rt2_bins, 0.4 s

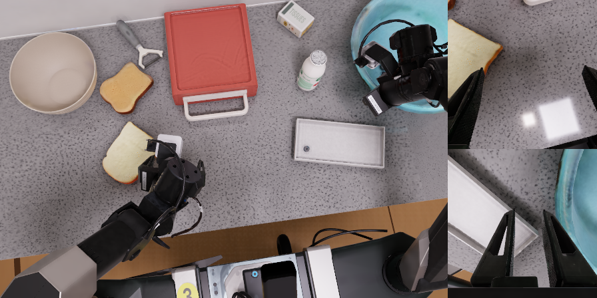R 365 -303 129, 21 12 -97, 47 -88 -1, 23. L 280 126 144, 62 -16 -77, -25 -97 0, 94. Camera 109 54 987, 22 -3 -98, -15 -99 0

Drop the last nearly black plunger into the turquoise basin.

0 107 166 118 127 128 126 194 128 128 128 128 128 128 0
